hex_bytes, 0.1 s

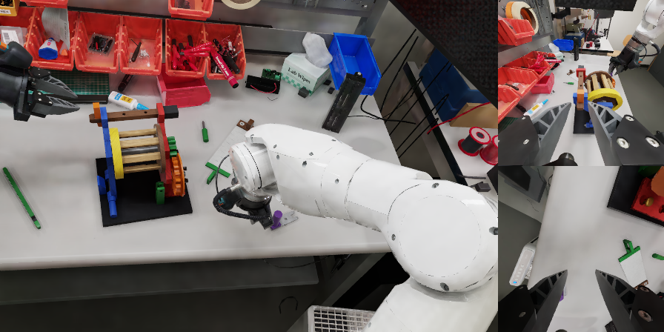R 149 785 486, 7 96 27, -49 -21 84, 43. L -228 633 580, 83 50 23, 28 -3 -96, 26. Camera 858, 15 79 60, 98 -18 0

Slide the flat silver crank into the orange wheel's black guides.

7C97BB83285374F7E37C1800800800800800800B1B
